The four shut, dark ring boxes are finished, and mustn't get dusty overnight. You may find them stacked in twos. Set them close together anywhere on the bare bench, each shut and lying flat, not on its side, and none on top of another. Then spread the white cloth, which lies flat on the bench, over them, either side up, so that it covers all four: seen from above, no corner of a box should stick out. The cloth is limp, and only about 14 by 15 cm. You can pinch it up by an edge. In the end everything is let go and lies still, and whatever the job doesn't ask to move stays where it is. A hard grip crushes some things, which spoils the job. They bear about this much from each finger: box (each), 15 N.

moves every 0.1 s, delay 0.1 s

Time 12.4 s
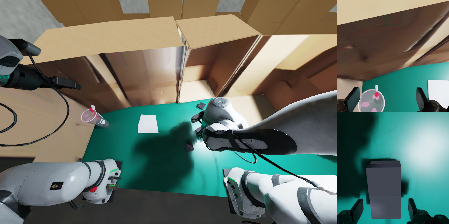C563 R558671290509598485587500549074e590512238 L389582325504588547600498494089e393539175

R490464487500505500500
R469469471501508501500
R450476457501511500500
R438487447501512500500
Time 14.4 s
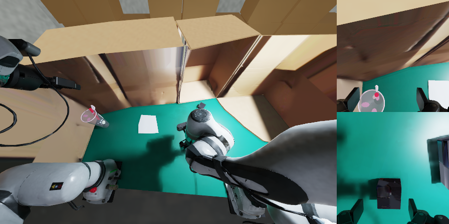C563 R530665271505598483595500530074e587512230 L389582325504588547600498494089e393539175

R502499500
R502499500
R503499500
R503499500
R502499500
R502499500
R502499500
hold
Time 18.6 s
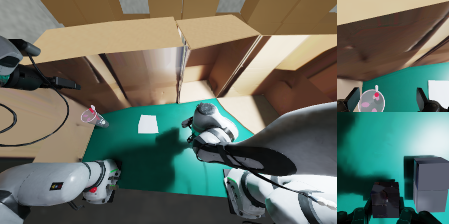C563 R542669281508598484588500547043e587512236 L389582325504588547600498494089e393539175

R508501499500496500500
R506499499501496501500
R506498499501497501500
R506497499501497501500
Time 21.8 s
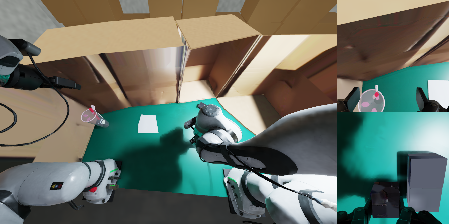C563 R546670280508598485587500549043e588512235 L389582325504588547600498494089e393539175

R501501503
R500500503
R500500503
hold
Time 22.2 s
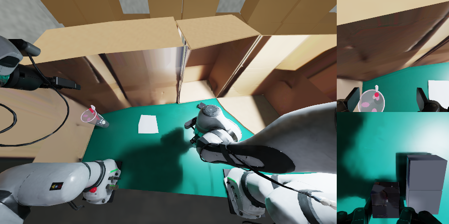C563 R546671281508599485587500550043e588512237 L389582325504588547600498494089e393539175

hold
hold
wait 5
R498499499500501499506
R498500499500501499506
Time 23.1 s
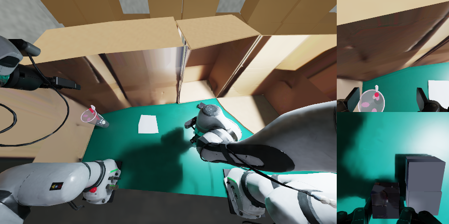C563 R546671281508599485587500550043e588512237 L389582325504588547600498494089e393539175

R499498498500501499505
R500496497
R501485497
R501476496
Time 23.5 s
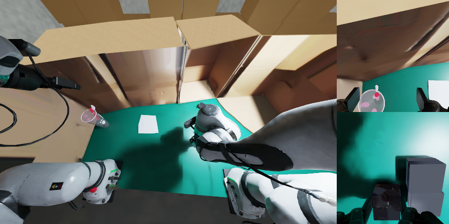C563 R546671282508599485587500550049e588512237 L389582325504588547600498494089e393539175

R503468504500507500525
R505463511501514500525
R512469534501523500524
R517477552501529500510
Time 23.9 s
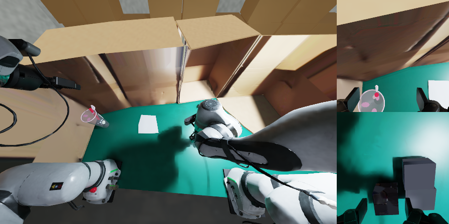C563 R546665285508598484590500543069e589512235 L389582325504588547600498494089e393539175

R521486569500535501500
R522493579499538501500
R521500583497539500500
R518504584496538500500
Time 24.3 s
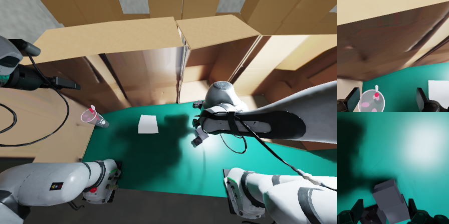C563 R553660306501599486600500509074e592513239 L389582325504588547600498494089e393539175

R515505584496537500500
R513505585497536501500
R511506581497535501500
R509507577498534500500
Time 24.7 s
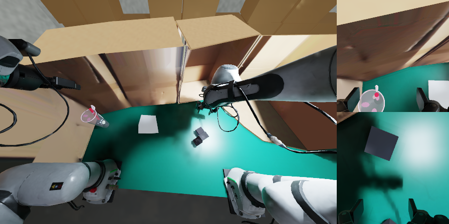C563 R561661333495599485595501470074e594518257 L389582325504588547600498494089e393539175

R504508558498528500500
R499507542498522501500
R493503521498513501500
R490497507498507501500
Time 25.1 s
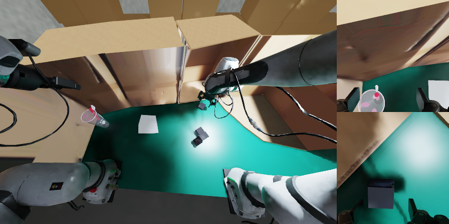C563 R567666352491599487583500444074e595525270 L389582325504588547600498494089e393539175

R489493499498503501500
R490490496
R490490496
R490490495
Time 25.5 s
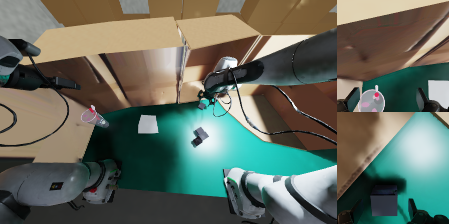C563 R567667354491599487580499441074e595526272 L389582325504588547600498494089e393539175

R490491495
R491492495
R494494496
R498495497
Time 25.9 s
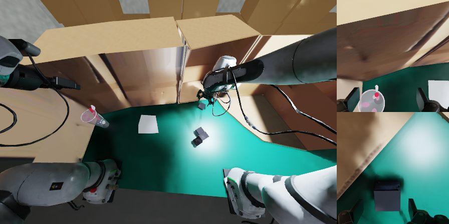C563 R564665353491599486580499441074e594526272 L389582325504588547600498494089e393539175

R501498498
R502500498
R502501498
R502502498
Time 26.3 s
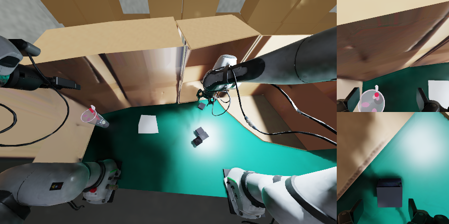C563 R563664353490598486580499440074e594526271 L389582325504588547600498494089e393539175

R502502498
R502501498
R502500499
hold
hold
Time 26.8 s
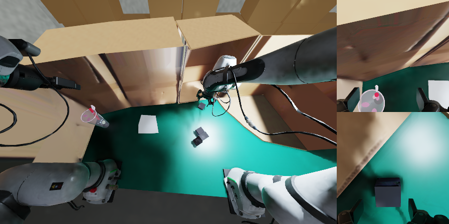C563 R564664352490598485580499440074e594526271 L389582325504588547600498494089e393539175

hold
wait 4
R500509502
R500517502
R500522502
